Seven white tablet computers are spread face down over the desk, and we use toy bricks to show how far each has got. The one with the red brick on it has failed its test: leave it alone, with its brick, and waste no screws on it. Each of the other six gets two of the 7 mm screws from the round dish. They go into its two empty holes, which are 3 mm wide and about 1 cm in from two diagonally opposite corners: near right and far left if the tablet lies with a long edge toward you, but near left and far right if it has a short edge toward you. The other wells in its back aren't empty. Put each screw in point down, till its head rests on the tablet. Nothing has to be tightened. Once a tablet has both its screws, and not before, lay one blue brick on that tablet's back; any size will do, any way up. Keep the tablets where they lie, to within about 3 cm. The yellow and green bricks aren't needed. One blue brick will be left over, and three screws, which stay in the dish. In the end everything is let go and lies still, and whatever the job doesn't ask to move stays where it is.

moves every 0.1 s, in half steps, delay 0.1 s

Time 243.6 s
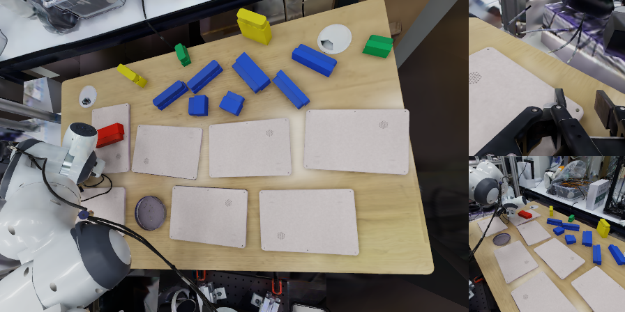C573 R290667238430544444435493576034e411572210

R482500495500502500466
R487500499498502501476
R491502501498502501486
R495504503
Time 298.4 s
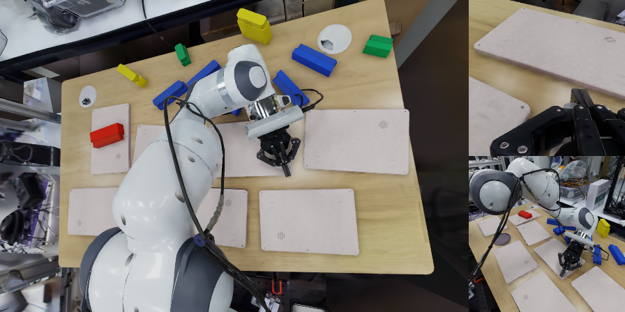C573 R497667256528543415407492465002e456571219

R504504502
R502502503
hold
hold
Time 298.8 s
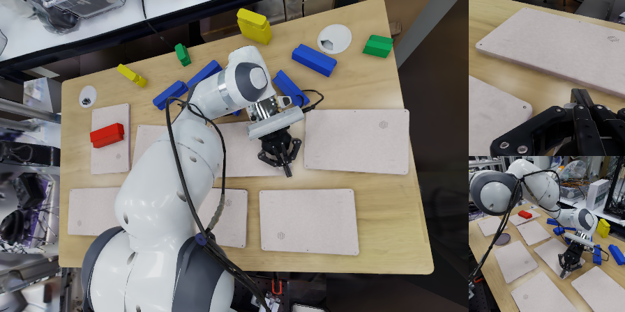C573 R497668256529543415407493465002e456571219

R500500503
R500502503
hold
R500504500
hold
R500504500
R498504501
R498504501
R498504501
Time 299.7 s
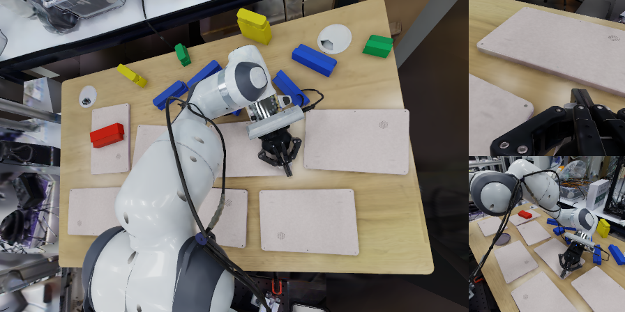C573 R497668256529543415407493465002e456572219

hold
hold
hold
hold
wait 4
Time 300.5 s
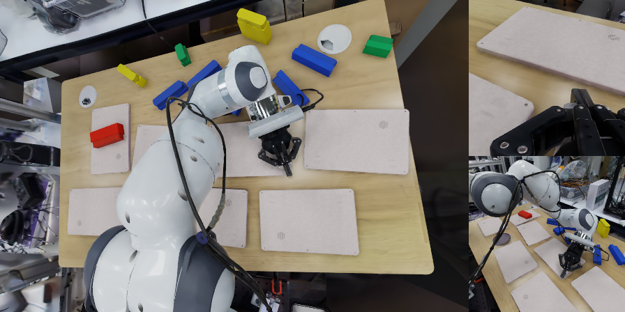C573 R497669257529543415407493465002e456572219

hold
hold
hold
R500496500500500500514
